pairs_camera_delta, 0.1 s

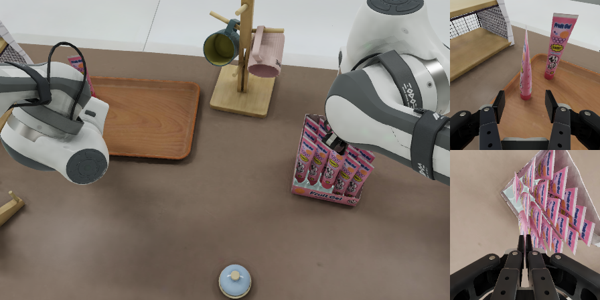R 231 -4 807, 3 55 84, 74 -57 35, 5. L -377 -90 987, -41 -35 85, 88 -39 26, 58. Camera 851, -1 -57 -82

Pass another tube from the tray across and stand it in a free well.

R: position x=+0 y=+0 z=+0 grip=-4 | L: position x=-5 y=-2 z=+18 rotation rx=-0.4 ry=+0.0 rz=+0.2 grip=+1
